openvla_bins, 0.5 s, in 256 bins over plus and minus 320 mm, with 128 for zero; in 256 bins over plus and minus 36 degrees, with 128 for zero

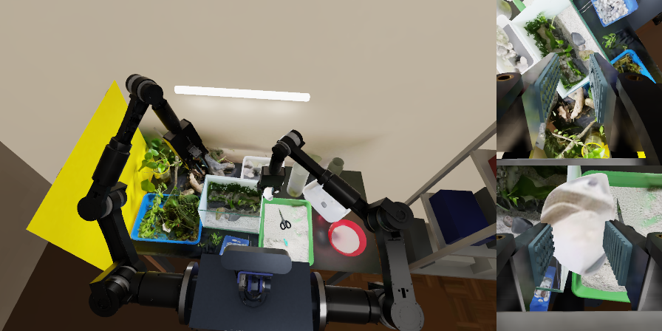R 88 122 1187, -6 49 87, 100 4 4, 37. L -171 6 963, 25 57 78, -65 70 -30, 25. Camera 1315, 1 -57 -82

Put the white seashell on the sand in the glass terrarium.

97 141 112 127 140 145 96 128 128 128 128 128 128 78
